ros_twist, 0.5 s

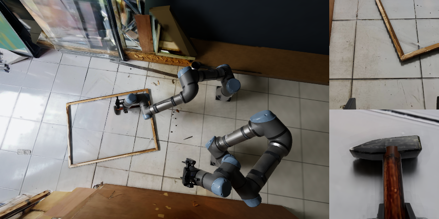R 928 -21 23, 42 12 -90, 27 -96 0, 25. L 372 372 426, 46 0 -89, 0 -100 0, 87. Camera 505 205 1368, 3 -20 -98, -99 -14 0

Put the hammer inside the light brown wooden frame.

right_twist: {linear: {x: 0.001, y: 0.000, z: 0.013}, angular: {x: 0.00, y: 0.00, z: 0.00}}
right_gripper: {position: 0.045}
left_twist: {linear: {x: 0.000, y: 0.000, z: 0.000}, angular: {x: 0.00, y: 0.00, z: 0.00}}
left_gripper: {position: 0.087}
